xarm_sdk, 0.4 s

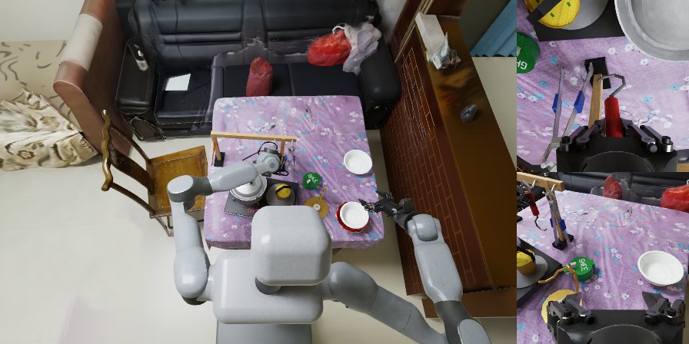R 389 -456 271, 67 31 -67, 42 -91 0, 89. L 638 -50 211, 57 -14 -81, 23 97 0, 23. Camera -101 24 1463, 46 0 -89, 0 -100 0
right.set_servo_cartesian([388.7, -455.9, 270.8, -179.9, -47.9, 24.9])
right.set_gripper_position(850)
left.set_servo_cartesian([638.2, -50.2, 211.0, -180.0, 36.0, 166.7])
left.set_gripper_position(218)

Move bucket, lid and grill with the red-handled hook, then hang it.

right.set_servo_cartesian([388.7, -456.0, 270.7, -179.9, -47.9, 25.0])
left.set_servo_cartesian([619.1, -49.9, 218.9, -179.9, 36.1, 166.4])
left.set_gripper_position(0)
